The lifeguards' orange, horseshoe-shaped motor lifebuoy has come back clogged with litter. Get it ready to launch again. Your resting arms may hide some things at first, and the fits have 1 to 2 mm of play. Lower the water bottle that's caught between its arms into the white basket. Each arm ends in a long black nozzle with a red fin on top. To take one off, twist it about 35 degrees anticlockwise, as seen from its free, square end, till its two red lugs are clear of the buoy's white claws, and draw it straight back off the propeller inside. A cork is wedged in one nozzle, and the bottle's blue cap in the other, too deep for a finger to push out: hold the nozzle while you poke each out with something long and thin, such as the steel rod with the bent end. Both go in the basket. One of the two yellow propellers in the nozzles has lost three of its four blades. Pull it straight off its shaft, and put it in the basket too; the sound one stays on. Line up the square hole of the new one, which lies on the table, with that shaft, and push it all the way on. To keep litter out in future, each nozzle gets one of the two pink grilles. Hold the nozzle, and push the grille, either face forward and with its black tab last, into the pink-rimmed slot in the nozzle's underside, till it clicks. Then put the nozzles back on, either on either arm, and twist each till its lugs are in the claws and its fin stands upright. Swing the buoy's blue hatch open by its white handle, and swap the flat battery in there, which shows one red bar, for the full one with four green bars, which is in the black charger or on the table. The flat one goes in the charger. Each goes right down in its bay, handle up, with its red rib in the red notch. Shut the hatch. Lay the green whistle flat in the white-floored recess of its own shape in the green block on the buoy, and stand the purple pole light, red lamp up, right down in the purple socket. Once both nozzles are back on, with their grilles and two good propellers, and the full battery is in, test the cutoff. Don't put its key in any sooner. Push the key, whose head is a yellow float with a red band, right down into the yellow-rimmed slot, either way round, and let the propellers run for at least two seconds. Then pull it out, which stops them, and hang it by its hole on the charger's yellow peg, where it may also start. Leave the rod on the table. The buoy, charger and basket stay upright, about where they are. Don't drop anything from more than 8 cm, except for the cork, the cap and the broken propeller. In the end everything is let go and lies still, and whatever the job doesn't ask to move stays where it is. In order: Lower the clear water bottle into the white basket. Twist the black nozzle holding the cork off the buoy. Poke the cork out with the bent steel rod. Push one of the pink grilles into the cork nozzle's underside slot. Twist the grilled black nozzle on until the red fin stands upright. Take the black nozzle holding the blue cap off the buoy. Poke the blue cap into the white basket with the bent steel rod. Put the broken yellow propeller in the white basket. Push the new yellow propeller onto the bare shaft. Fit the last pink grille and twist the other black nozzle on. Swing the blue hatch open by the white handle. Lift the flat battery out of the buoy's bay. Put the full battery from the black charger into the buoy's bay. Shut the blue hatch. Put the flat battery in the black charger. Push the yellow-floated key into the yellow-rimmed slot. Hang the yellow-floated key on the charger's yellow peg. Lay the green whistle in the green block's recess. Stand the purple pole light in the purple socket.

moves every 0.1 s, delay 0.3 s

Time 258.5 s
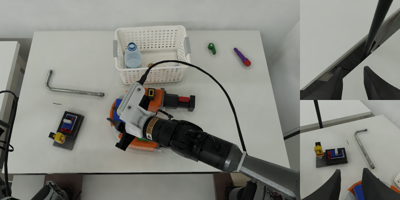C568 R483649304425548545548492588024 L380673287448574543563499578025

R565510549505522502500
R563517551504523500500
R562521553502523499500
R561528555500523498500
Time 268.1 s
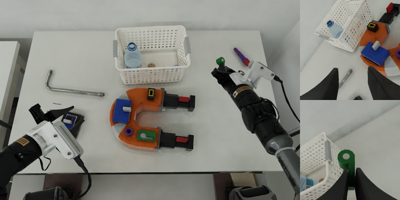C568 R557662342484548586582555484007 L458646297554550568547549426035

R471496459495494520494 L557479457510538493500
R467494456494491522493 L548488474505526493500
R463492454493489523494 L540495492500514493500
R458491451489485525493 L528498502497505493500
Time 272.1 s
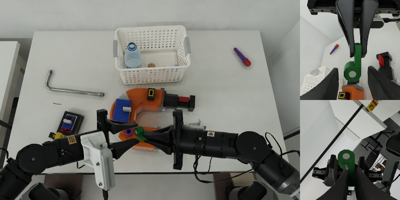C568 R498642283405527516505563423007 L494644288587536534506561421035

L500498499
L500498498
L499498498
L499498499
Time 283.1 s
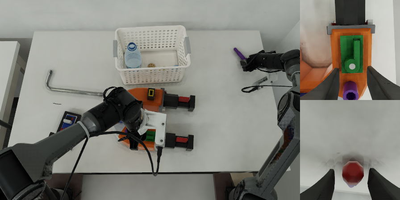C568 R600711383472580553413502452039 L494685299516599497490499401033

R496501504
R497501503
R498500501
hold
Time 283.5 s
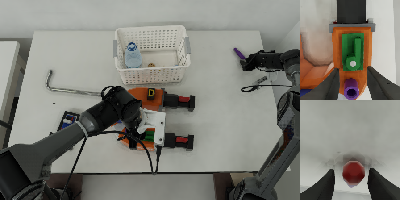C568 R599712384472580553413502451039 L494685299516599497491499400033

hold
hold
hold
R500500500500500500469
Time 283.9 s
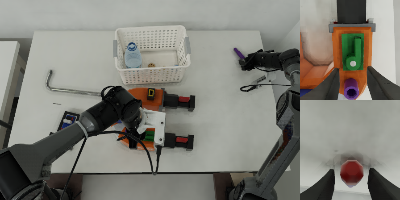C568 R599712384472580553413502451039 L494685299516599497491499400033

R500500500500500500469
R500500500500500500483
R500500500500500500488
R500500500500500500488
R500500500500500500488
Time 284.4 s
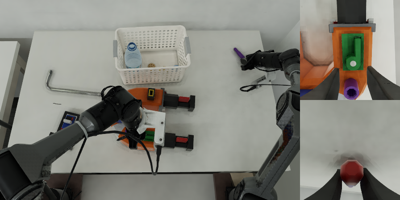C568 R599712384472580553413502451021 L494685299516599497491499400033

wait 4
R500493500 L499495502501497499500
R500486499 L498491505502493498500
R496469498501497498490 L492479512504484494500
R491452497503493494490 L487469518506476491500
R478434493506485486490 L476462521507469489500
R467426490507478479490 L467461521508465488500
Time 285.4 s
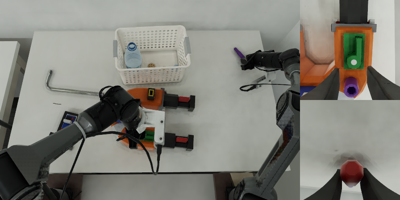C568 R599710384473580553412501453021 L493682300518598500498501400033

R456428484508474475490 L456464519509463487500
R453433480508472473490 L450467518510462487500
R452439475508473473490 L445472516511462486500
R451446472508473473490 L441476514511462486500
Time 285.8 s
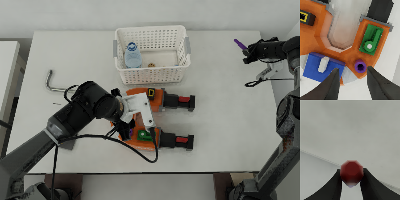C568 R590688382475580554425520437022 L482668305526595517536507407033

R450452469508473472490 L439484510511462486500
R450455468509473472490 L438489508512462486500
R449460466510473472490 L443497505512464487500
R448464465511473473490 L447502503511466488500
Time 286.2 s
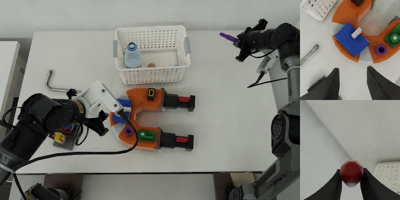C568 R571667373479580556457543421022 L461659306527588540574508433033

R447469464512472473490 L458506503510472490500
R448473464513472473490 L467508504509476492500
R447478464515471473490 L480507507507484494500
R447481464515470473490 L487504510506489495500
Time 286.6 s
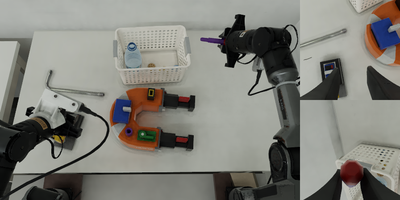C568 R551652359480579558496559419022 L442659302517580557595503468033

R446486464516468473490 L493501513505494498500
R445489464517467473490 L498499515504497499500
R445495464518467473490 L500499516503499499500
R445500464519467473490 L500499516503499500500
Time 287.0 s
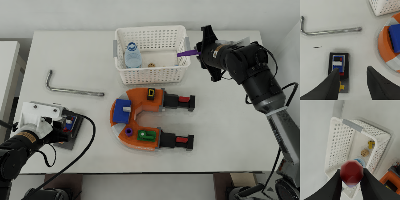C568 R531644343477575562537565434022 L436661299512576564598499483033

R447506465519467473490 L500499516503500501500
R448511466520467472490 L500499516503500501500
R451517468521468471490 L500499514
R453522469522468470490 L500499510
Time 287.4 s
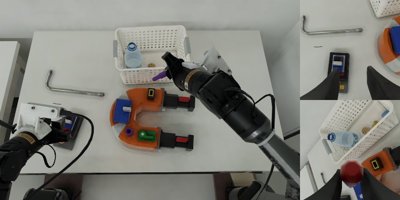C568 R511643326469572562572560466022 L436660299512576564599498484033

R457531472523469469490 L500499505
R459539473523470467490 L500499502
R463546477523472467490
R466548479524473467490
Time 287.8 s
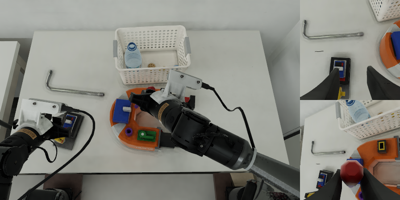C568 R497648310464571561591542505022 L436660303511575566599499484033

R477542491520480476490
R485534502516487485490
R491523510512493491490
R494515511510496494490
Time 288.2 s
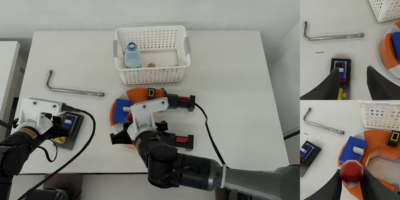C568 R487663298467572562593512535022 L436660303511574566599499484033

R495509511509497495490
R495506512509497495490
R495504512510496494490
R496504511510496494490
